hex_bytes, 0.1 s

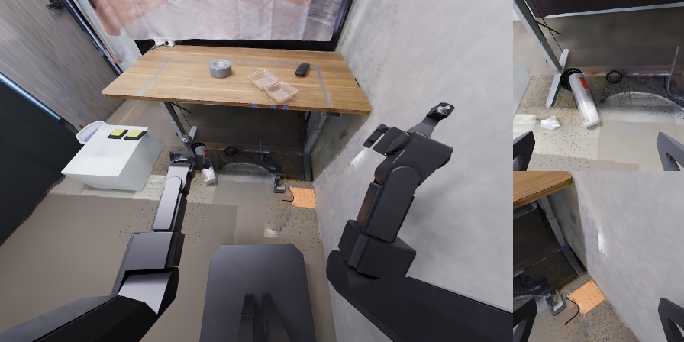R 408 316 282, 52 59 62, 76 0 -65, 99. L -262 506 390, -11 52 85, 99 15 4, 100. Base. Camera 471, 2 85 52, 100 -2 0

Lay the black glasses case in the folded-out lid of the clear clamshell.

80080080080080080002C80080080080080080001C83E7F4813
